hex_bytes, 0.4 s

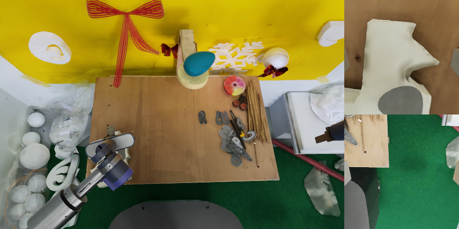R 503 614 158, 0 100 2, 100 0 5, 90. L -205 847 213, -10 92 37, 96 -1 29, 90. Camera 899, 2 94 35, 100 -2 0

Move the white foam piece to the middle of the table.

8008008008008008000107BB7DC8BF808800801036
